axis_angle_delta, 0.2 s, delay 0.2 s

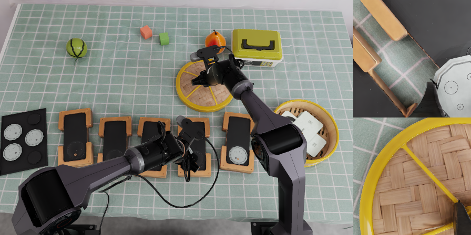R 524 -119 52, 44 15 -89, 33 -94 1, 18. L 244 -30 63, 21 -20 -96, -68 -73 0, 53. Camera 9 -4 872, 40 -1 -91, -1 -100 1

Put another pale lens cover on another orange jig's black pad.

right position: 0.0 0.0 0.0; rotation: -0.87 0.40 0.29 0.1; gripper: 0.0
left position: -0.3 -2.4 0.2; rotation: 0.64 -0.75 0.14 0.6; gripper: 4.0
